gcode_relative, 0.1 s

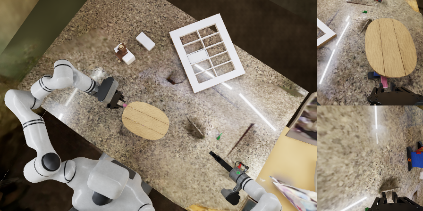R 319 -342 95, 20 61 -77, 13 76 63, 19. L 320 150 156, 3 -50 -87, -100 -7 0, 23. Camera 292 -54 1163, 10 5 -99, 48 -88 1

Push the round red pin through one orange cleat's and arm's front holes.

T1 G91 G1 X1.9 Y-14.7 Z-4.4 A-3.1 B0.9 C0.3 S20.0
